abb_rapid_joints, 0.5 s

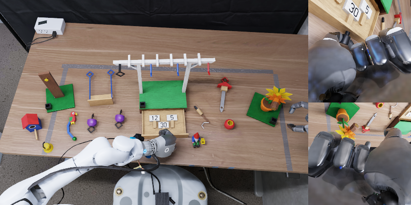R joints -132 -60 69 -111 15 15 27, 399 -424 280, 12 51 -85, -95 30 5, 42, tips -49 -140 237, -46 -189 237, -20 -146 137, 1 -146 132, 19 -154 122. L joints 45 50 48 -128 114 -39 -8, 380 0 25, 64 5 -77, 7 -100 0, 17, tips -31 156 230, -32 183 232, -8 146 136, 12 148 131, 31 153 121. Camera 26 25 1133, 43 2 -90, 5 -100 0
T_ROB_R: MoveAbsJ [-132.4,-59.7,68.7,-111.5,14.7,14.9,26.7], vmax, fine, tool0;
T_ROB_R: g_MoveTo 42.5;
T_ROB_R: Set_thumb [-49.2,-139.6,236.8];
T_ROB_R: Set_index [-46.0,-189.4,236.6];
T_ROB_R: Set_middle [-20.3,-145.7,137.1];
T_ROB_R: Set_ring [0.6,-146.2,131.6];
T_ROB_R: Set_little [19.5,-153.7,122.0];
T_ROB_L: MoveAbsJ [44.6,49.7,48.4,-127.5,113.9,-39.0,-7.6], vmax, fine, tool0;
T_ROB_L: g_MoveTo 17.0;
T_ROB_L: Set_thumb [-31.4,156.1,230.0];
T_ROB_L: Set_index [-31.9,183.0,231.8];
T_ROB_L: Set_middle [-7.8,146.1,136.1];
T_ROB_L: Set_ring [12.4,147.8,130.5];
T_ROB_L: Set_little [31.0,153.5,120.7];

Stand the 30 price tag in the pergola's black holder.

T_ROB_R: g_MoveTo 44.1;
T_ROB_R: Set_thumb [-49.2,-139.7,236.8];
T_ROB_R: Set_index [-45.9,-189.2,236.6];
T_ROB_L: MoveAbsJ [44.6,50.0,48.5,-127.8,113.8,-38.8,-7.5], vmax, fine, tool0;
T_ROB_L: g_MoveTo 39.4;
T_ROB_L: Set_thumb [-35.8,147.4,233.3];
T_ROB_L: Set_index [-34.7,191.1,234.2];
T_ROB_L: Set_middle [-7.9,146.2,136.1];
T_ROB_L: Set_ring [12.5,147.8,130.6];
